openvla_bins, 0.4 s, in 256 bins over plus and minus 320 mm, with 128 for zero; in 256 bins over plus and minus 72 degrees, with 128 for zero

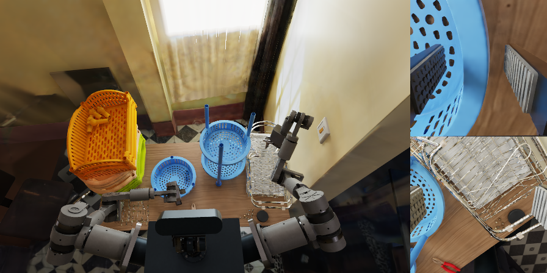R 373 84 1249, 1 54 84, 74 56 -36, 81. L -168 372 1420, 0 42 91, 26 88 -40, 49. Camera 1464, -3 -52 -86

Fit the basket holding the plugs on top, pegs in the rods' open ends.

128 128 128 128 128 128 255 127 129 131 128 128 128 159
